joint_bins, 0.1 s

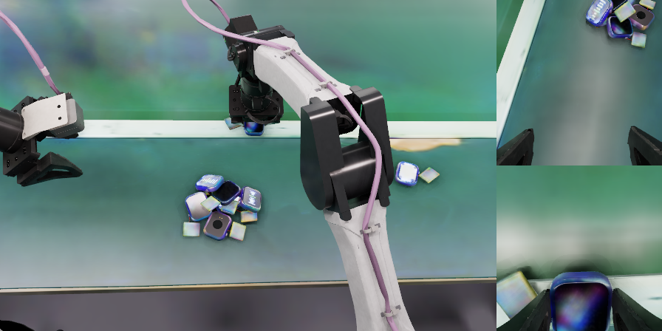R joints 19 146 125 -61 6 20, 500 -74 20, 17 -5 -98, -2 -100 5, 42. L joints 17 104 81 -69 37 94, 343 231 149, 15 -59 -79, -97 -24 -1, 67. Camera -7 2 715, 50 -7 -86, -4 -100 6

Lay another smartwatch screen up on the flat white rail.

128 129 130 126 128 128 154 128 128 128 128 127 129 193
